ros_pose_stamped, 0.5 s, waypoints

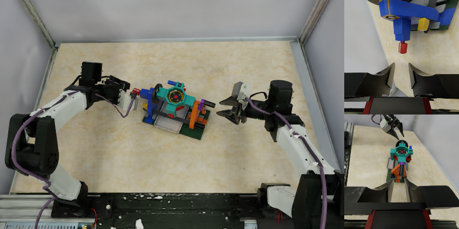R 285 -162 182, 35 91 -23, 93 -31 21, 32. L 417 185 109, 47 -58 -67, -68 24 -69, 41. Camera -167 -35 953, 49 4 -87, 1 -100 -4
right_pose: {position: {x: 0.2855, y: -0.1617, z: 0.1824}, orientation: {x: -0.596, y: -0.511, z: -0.547, w: 0.292}}
right_gripper: {position: 0.0325}
left_pose: {position: {x: 0.4174, y: 0.1850, z: 0.1094}, orientation: {x: -0.467, y: 0.784, z: -0.404, w: 0.062}}
left_gripper: {position: 0.0413}

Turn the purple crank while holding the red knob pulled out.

right_pose: {position: {x: 0.2898, y: -0.1681, z: 0.1869}, orientation: {x: -0.598, y: -0.511, z: -0.553, w: 0.274}}
right_gripper: {position: 0.0321}
left_pose: {position: {x: 0.3994, y: 0.1741, z: 0.1185}, orientation: {x: -0.446, y: 0.788, z: -0.423, w: 0.023}}
left_gripper: {position: 0.0416}
